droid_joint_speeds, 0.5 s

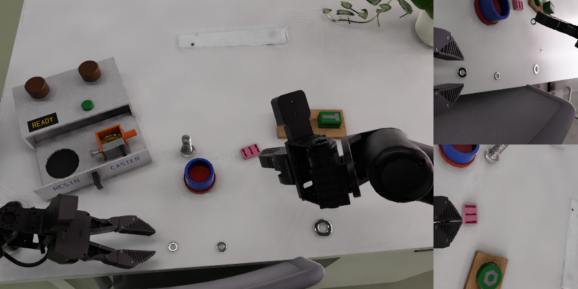R joints -59 -51 74 -115 -111 31 -56, 483 -101 65, 51 19 -84, 30 -95 -4, 1. L joints -30 75 -60 -105 37 -6 -49, 325 157 45, 0 -82 -58, -100 0 0, 35. Camera 147 37 767, 47 -4 -88, -8 -100 0

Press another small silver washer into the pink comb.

[-0.04, 0.07, 0.02, 0.09, 0.03, 0.05, 0.00, 1.00, 0.00, -0.06, -0.01, 0.00, -0.03, 0.04, 0.03, 0.67]
